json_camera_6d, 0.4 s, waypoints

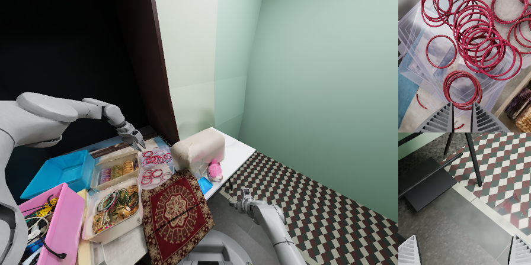R 280 500 780, 4 47 88, 100 -2 -3, 119. L -407 118 798, 12 68 73, -42 70 -58, 23. Base. Camera 651, -2 -84 -55
{"right": {"position": [0.280, 0.500, 0.780], "rotation": [-0.006, -0.884, 0.468, 0.999, -0.024, -0.031], "gripper": 0.119}, "left": {"position": [-0.407, 0.118, 0.798], "rotation": [0.901, 0.233, -0.366, -0.416, 0.700, -0.580], "gripper": 0.023}, "base": [0.000, 0.000, 0.000]}

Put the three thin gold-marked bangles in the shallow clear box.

{"right": {"position": [0.280, 0.500, 0.780], "rotation": [-0.006, -0.884, 0.467, 0.999, -0.024, -0.031], "gripper": 0.119}, "left": {"position": [-0.406, 0.130, 0.795], "rotation": [0.894, 0.240, -0.380, -0.434, 0.679, -0.593], "gripper": 0.023}, "base": [0.000, 0.000, 0.000]}
